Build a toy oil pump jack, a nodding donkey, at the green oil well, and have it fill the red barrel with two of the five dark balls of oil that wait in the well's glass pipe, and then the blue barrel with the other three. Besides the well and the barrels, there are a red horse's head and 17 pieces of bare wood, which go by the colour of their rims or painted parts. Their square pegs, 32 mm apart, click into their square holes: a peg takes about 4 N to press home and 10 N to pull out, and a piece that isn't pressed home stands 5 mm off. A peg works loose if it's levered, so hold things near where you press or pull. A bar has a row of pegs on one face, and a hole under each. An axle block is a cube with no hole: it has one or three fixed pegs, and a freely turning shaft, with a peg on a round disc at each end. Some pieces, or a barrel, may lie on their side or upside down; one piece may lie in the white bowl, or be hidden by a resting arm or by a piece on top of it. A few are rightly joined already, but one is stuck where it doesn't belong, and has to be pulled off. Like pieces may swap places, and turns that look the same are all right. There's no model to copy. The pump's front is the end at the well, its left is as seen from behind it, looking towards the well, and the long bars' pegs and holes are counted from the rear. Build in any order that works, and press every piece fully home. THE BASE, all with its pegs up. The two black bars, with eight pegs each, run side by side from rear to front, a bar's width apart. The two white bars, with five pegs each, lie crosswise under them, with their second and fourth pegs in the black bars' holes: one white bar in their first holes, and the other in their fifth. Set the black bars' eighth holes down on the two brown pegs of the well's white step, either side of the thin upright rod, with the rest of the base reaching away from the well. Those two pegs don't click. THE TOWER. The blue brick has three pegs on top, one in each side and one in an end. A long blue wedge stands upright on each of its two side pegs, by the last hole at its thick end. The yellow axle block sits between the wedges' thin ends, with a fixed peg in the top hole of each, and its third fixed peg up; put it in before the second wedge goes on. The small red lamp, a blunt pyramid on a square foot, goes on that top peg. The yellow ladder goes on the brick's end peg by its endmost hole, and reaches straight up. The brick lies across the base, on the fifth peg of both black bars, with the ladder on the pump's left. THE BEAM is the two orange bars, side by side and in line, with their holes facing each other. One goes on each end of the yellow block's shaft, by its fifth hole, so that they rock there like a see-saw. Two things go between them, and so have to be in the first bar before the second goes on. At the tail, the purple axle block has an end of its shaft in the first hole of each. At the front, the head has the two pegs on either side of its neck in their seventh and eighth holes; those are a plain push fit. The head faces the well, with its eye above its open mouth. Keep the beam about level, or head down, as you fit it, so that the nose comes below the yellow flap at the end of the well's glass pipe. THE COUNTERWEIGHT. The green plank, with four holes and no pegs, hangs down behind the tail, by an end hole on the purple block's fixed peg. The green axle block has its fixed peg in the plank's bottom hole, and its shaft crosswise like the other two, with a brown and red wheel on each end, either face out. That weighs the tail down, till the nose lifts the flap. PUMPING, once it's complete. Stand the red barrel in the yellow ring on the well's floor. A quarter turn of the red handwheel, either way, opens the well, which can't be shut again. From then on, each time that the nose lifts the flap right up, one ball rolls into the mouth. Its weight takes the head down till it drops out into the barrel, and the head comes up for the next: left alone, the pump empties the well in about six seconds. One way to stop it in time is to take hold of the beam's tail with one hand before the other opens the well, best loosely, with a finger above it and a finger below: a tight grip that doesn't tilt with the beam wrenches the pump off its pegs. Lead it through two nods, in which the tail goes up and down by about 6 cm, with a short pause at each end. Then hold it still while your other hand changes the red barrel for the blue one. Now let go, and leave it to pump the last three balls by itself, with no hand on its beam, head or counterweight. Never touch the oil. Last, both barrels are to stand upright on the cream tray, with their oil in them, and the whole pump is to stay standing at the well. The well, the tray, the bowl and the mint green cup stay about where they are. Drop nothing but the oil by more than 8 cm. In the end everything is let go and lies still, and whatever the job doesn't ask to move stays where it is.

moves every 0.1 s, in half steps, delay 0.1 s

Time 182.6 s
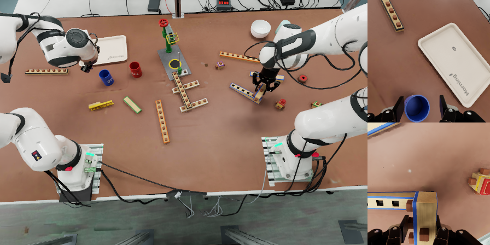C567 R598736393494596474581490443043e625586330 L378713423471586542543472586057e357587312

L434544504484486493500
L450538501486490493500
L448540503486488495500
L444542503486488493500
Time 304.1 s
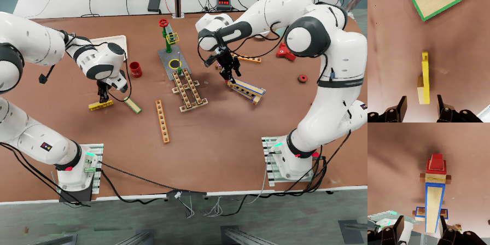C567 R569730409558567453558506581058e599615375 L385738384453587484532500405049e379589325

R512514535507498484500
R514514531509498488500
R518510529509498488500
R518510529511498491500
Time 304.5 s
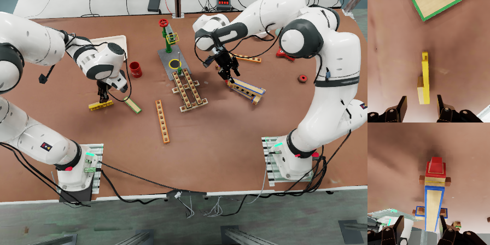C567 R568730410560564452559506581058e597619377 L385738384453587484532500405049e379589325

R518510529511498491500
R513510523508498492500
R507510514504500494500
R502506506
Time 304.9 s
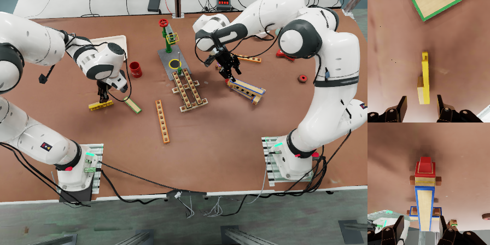C567 R570731413562564455558501581058e596619377 L385738384453587484532500405049e379589325

hold
hold
hold
R502496500
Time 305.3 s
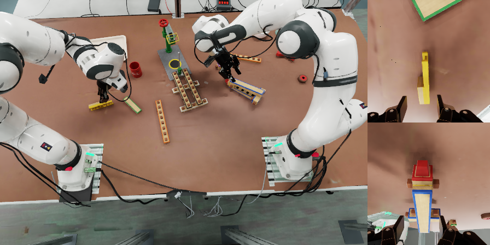C567 R570732413563563455558500581058e595621378 L385738384453587484532500405049e379589325

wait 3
R506502494
R510506493
R519516485
R529526478
R536534472
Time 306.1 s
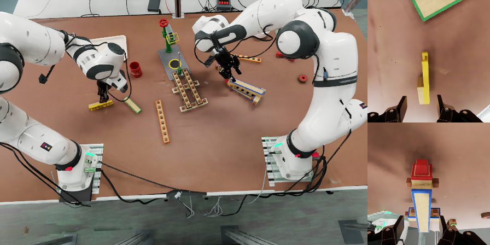C567 R571732413564562454558500581058e596621378 L385738384453587484532500405049e379589325

R536536474
R531530476
R529522480
R525516483504500504500
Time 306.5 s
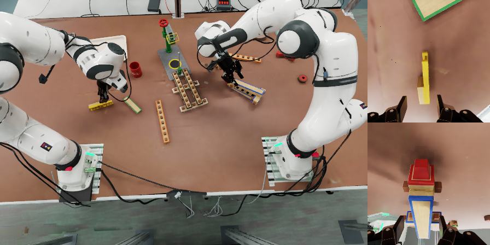C567 R575737410564561454558500581058e596621378 L385738384453587484532500405049e379589325

R523512485504500504500
R519508485506500504500
R519506485506500506500
R519506485506500506500
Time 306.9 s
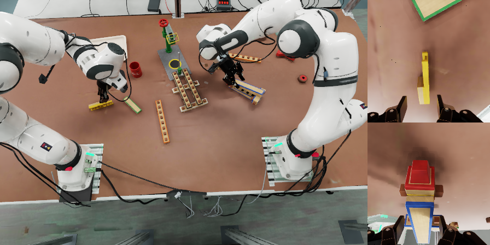C567 R577740408565561454558500581058e597621378 L385738384453587484532500405049e379589325

R519502487504500506500
R519500489504500504500
R515500491504500504500
R510498493506500504500
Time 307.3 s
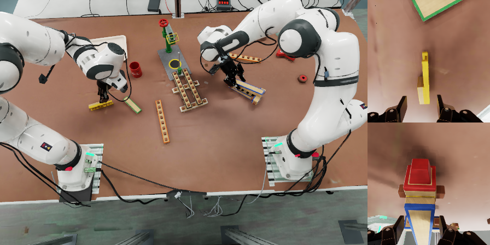C567 R578741407565561454558500581058e597620378 L385738384453587484532500405049e379589325

R510498495506500506500
R508498494506500506500
R510496495504500504500
R510494493
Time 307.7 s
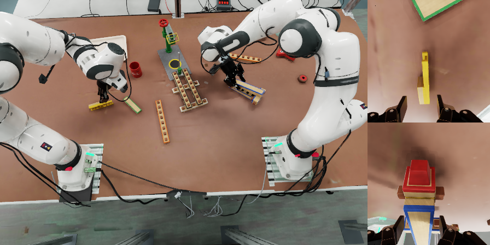C567 R578742407564562454558500581058e598619378 L385738384453587484532500405049e379589325

R509496490
R504500492
R500502494
R496502496
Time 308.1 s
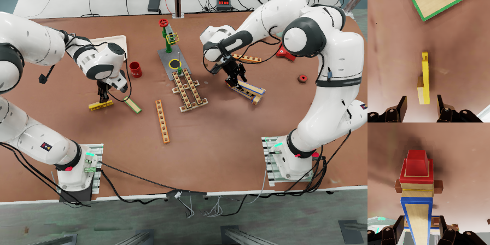C567 R580740407563563455558500582058e599617377 L385738384453587484532500405049e379589325

R494504500
R496502502
R496502502
R498502502
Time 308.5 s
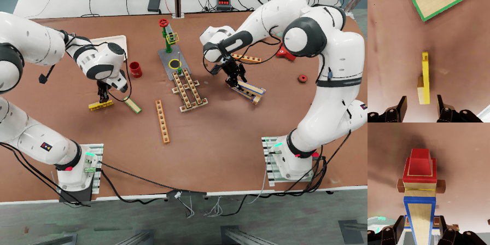C567 R580740406563563455558500582058e599617376 L385738384453587484532500405049e379589325

R498502502
R498502502
R498502502
R498502502
R498502502500502500460
R498502502500502500460
R498502502500502500460
R496502502500500500460
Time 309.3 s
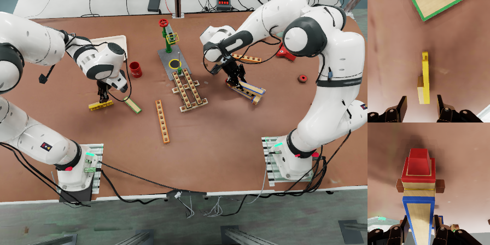C567 R580740406563563455558500581037e599617377 L385738384453587484532500405049e379589325

R496504502500500500468
R496504502500500500469
R496504502500500500469
R496504502
R498502500
R498502500
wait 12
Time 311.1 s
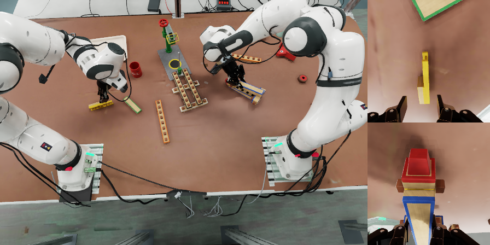C567 R579740406563563455558500581032e599617377 L385738384453587484533500405049e379589325

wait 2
R498494500
R498486500
R498464500
R500444500
R494424498506500502490
R492406494512502503490
R479398487526502508490
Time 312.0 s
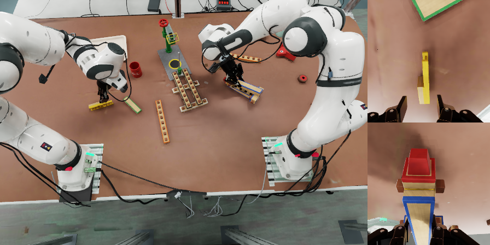C567 R576739408562565457558499582032e599616376 L385738384453587484533500405049e379589325

R465394480535504510490
R456400471543506515490
R452408465547506519490
R454416463549506521490
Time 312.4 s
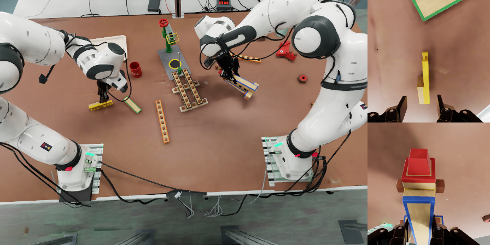C567 R567729409558575468559489580032e601608368 L385738384453587484533500405049e379589325

R458420463549508523490
R460422464547510523490
R462424466547512525490
R462426470547512527490
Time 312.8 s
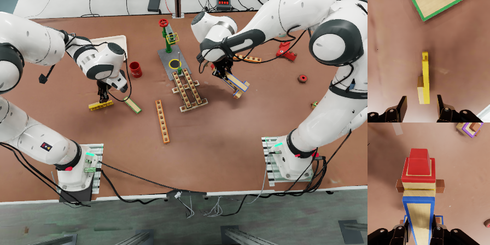C567 R554721408547587487563477574032e604598356 L385738384453587484533500405049e379589325

R462428472546512529490
R462432472544512529490
R463434474544512531490
R465444478544512531490
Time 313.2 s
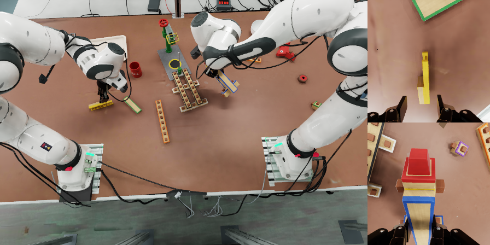C567 R542714405533594505571472564032e607592345 L385738384453587484533500405049e379589325

R467450484546512531490
R469460488546510531490
R467466488546510533490
R467470490544510533490
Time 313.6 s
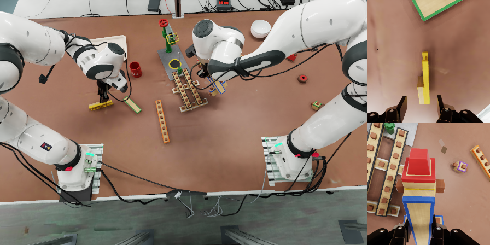C567 R530710403517596523580473554032e610589337 L385738384453587484533500405049e379589325

R467470490542510535490
R464468492542510537490
R464466492540510538490
R462466492540510538490
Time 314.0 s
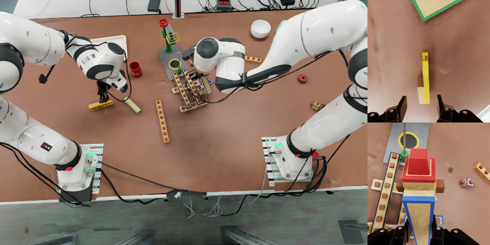C567 R518709402500591541587479545032e611588333 L385738384453587484533500405049e379589325

R466466492536508536490
R484468495526506528490
R488474497523506523490
R490476501521504521490
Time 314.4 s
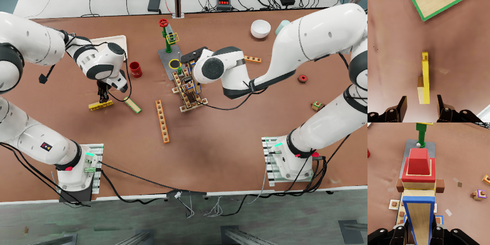C567 R509707400486582555591489539032e611588333 L385738384453587484533500405049e379589325

R490480501519504519490
R492486500515502517490
R496494500511502513490
R496496502509502511490
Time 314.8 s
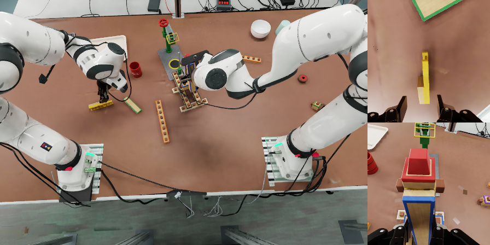C567 R506706400479576562593496537032e610589333 L385738384453587484533500405049e379589325

R496498504509502511490
R496496504510502509490
R500496506508500506490
R504498508508500502490
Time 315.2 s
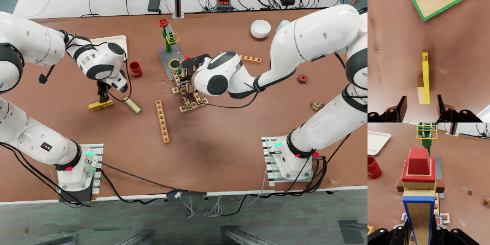C567 R504708399475573564593500536032e609589334 L385738384453587484533500405049e379589325

R505494510506500500490
R507490510506500500490
R509486511506500500490
R509484511506500500490
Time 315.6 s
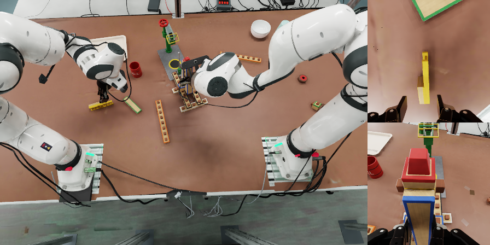C567 R503709399475573564593501536032e608590336 L385738384453587484533500405049e379589325

R511484511506500498490
R511484511506500498490
R512486509506502498490
R512486509506502498490
R512486507
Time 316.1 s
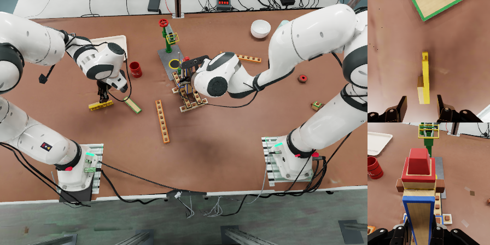C567 R503709399475572564593501536032e608590336 L385738384453587484533500405049e379589325

R510486505
R508488502
R506490500
R506494498
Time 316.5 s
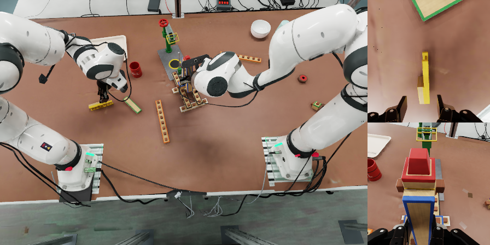C567 R503708400475571565593500536032e609589335 L385738384453587484533500405049e379589325

R508498496
R508502496
R508504496
R504504498
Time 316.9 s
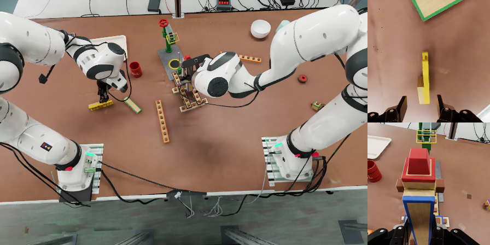C567 R504707400475571566593499536032e609589334 L385738384453587484533500405049e379589325

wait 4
R498502504
R496504508
R491510516
R487514523
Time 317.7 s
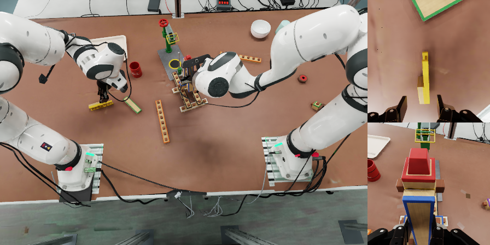C567 R505707400476571566593499536032e609589334 L385738384453587484533500405049e379589325

R485514521
R481520523
R477524523
R473528524
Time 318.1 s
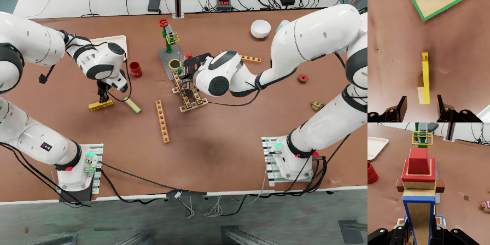C567 R505707403476570567594498535032e609589335 L385738384453587484533500405049e379589325

R473530522
R473532522
R473534522498498502490
R473534520
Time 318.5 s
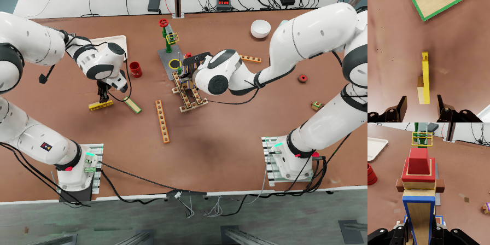C567 R505707405476570567594499535032e608590336 L385738384453587484533500405050e379589325

R475534517
R477532513
R477528511
R479524511
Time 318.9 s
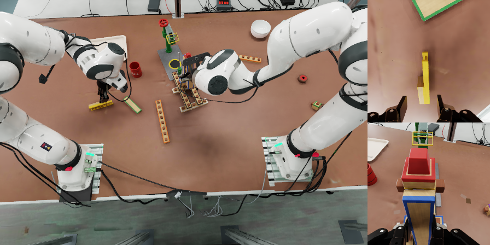C567 R504709406475569568593499536032e607590338 L385738384453587484533500405050e379589325

R479522511
R479522511
R479522509
R482522507
